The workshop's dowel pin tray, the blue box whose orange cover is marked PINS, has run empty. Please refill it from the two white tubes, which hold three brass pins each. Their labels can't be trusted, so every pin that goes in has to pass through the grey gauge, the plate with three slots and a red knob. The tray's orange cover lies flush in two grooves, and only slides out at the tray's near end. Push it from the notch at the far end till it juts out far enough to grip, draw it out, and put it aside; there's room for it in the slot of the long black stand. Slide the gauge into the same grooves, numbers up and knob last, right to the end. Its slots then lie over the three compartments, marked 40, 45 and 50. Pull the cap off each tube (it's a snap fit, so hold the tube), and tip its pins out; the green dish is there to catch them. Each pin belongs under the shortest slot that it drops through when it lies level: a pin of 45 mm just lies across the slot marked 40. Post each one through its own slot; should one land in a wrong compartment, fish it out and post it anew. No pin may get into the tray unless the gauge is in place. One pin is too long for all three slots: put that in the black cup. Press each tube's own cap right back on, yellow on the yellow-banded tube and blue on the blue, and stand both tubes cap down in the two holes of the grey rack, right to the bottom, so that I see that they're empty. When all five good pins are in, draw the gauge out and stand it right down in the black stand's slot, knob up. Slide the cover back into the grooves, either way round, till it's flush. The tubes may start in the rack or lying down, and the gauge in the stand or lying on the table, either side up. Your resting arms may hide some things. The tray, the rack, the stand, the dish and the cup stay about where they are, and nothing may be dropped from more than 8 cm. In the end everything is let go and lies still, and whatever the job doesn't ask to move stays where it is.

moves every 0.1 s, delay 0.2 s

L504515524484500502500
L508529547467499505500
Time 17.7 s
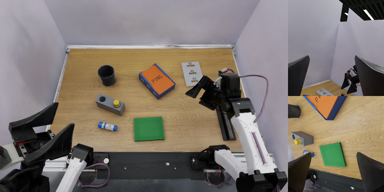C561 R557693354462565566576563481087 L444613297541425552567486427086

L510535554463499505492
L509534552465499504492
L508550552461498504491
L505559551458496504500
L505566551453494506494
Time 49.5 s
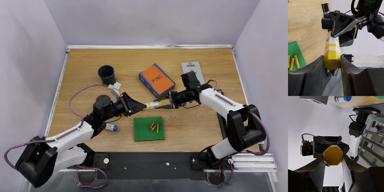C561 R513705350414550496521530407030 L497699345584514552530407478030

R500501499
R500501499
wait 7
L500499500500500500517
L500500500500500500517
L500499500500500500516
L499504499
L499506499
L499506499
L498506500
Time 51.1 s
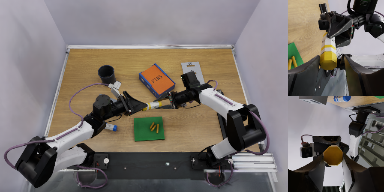C561 R513705350414550496521530407030 L497697346585512552528407476045

L478504485495501502500
L458503469493503504500
R495496500519491493490 L462495457493507504500
R490494501538483486490 L478493451493511504500
R483493505552475484490 L499507430489524508500
R477496506556470484490 L507513415487532510500
R478504509553470484490 L505504409491536508500
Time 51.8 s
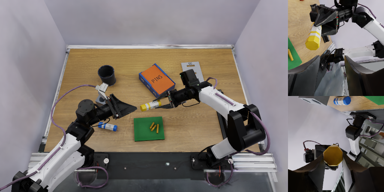C561 R510702351417556499534549420030 L486686334588508547524407471045

R478509513550471483490 L501494412495536505500
R476508516549471484490 L499494446497523504500
R474504518550470485490 L500500474497512504500
R471501520550470485490 L499508492496504504500
R469500521550470485490 L499509497497502504500
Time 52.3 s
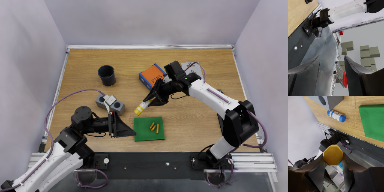C561 R500701354427568507565572475030 L487681307599510512513408464045

R466499522550470485490 L499508498498501503500
R464498523549470485490 L499507499498501503500
R460497523550470486490 L500507499498501503500
R457495524550470486490 L500507499498501503500
R452494521550471486490 L500506499498500503500
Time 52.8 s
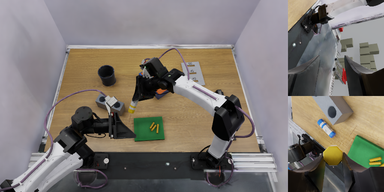C561 R485701359433572518572557539030 L487681306599510510514407465045

R447491522551471487490 L500505500
R446492518548474490490 L500503500
R446493516545477493490 L500502501
R461497512531486497490 L500500501
R474499509518493501490
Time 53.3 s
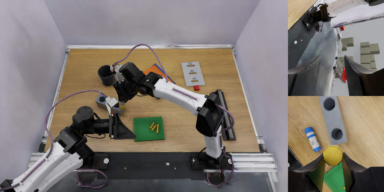C561 R467703360436572527554516583030 L487683306599513510516407466045

R485494510511499503490
R490489511508501505490
R491489509508502504490
R492490508507502504490
R492490508507502504490
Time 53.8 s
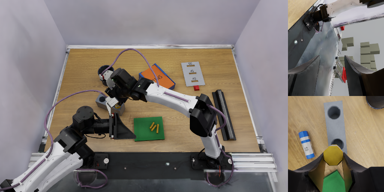C561 R462706360436571530548507588030 L487683306599514510516407466045

R492491507506501504490
R493492505505501503490
R495494503504500502490
R497497500
R498499499
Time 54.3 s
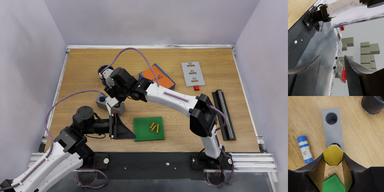C561 R461704363435567534549504587030 L487683306599514510516407466045

hold
hold
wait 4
R503503499
R504506498499500501490
R504508499
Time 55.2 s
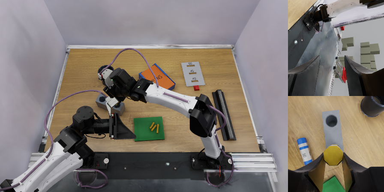C561 R460704362434567535549502587030 L487683306599514510516407466045

R503502499500501503490
R500491502501501505490
R501491501500501504490
R501489500
R502489500
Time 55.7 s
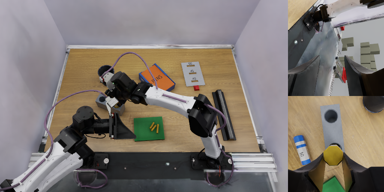C561 R461709362435567535549502587030 L487683306599514510516407466045

R502489500
R502489501
R502489501
R502490501
R502493501
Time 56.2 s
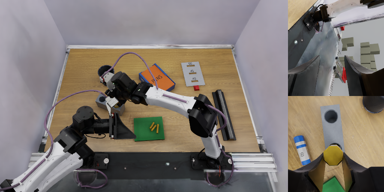C561 R461708362434567535549502587030 L487683306599514510516407466045

R501497501
hold
R500503499
R500503500
R500503500
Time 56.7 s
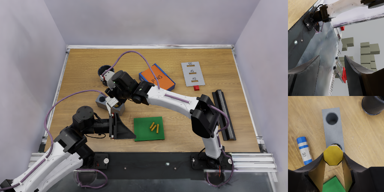C561 R461706361433565535549504587030 L487683306599513510516407466045

R500503500
R500503500
R500503500
R500503500
R500503500
R500502500
R500502500
R500502500
R500502500
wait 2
R499502502
R499502503
R498502503501500500490
R498503504
R498503504
R498503504
R498503504
R498503504
R498503503
R498501503
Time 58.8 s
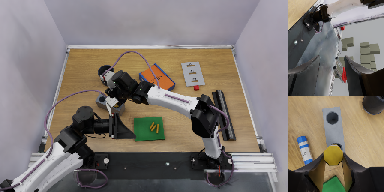C561 R461706361433566535549504587030 L487683306599513510516407466045

R498499502
R498497502
R498496502
R498497501
R499497501
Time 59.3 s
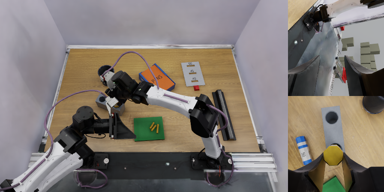C561 R461707362433566535549504587030 L487683306599513510516407466045

R499498501
hold
hold
hold
hold
hold
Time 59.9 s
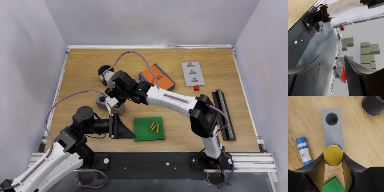C561 R461707362433565535549504587030 L487683306599513510516407466045

hold
R500503500
R500506500
R500506499
R501509499
R502513499
R503517498
R505521497
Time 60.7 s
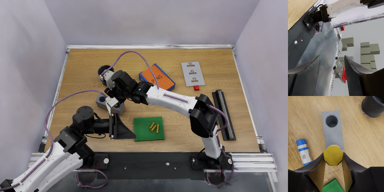C561 R460706363432564536549503587030 L487683306599513510516407466045

R506523496
R506522497
R505520497
R507522496498500497490
R509525495498501496490
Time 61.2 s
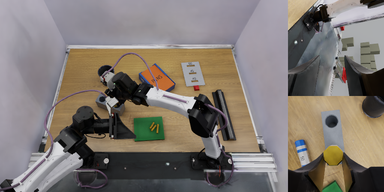C561 R459709363431562536549503587030 L487683306599513510516407466045

R510528494497501495490
R500500500500500500490
R500500500500500500490
hold
R502502499
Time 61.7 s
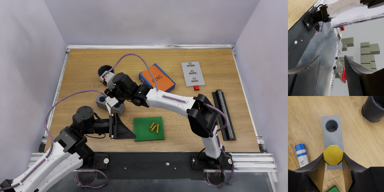C561 R458708364429559538549503587030 L487683306599513510516407466045

R502503499
R502503499
R510495494496500494490
R518487489492501490490
R517484490492501490490
R515488491493501492490
R513505493495501494490
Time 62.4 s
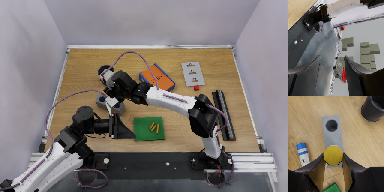C561 R459702363430561537549503587030 L487683306599513510516407466045

R510517494496501495490
R508516496497501496490
R507515496497501497490
R506511497497501498490
R506510497497501498490
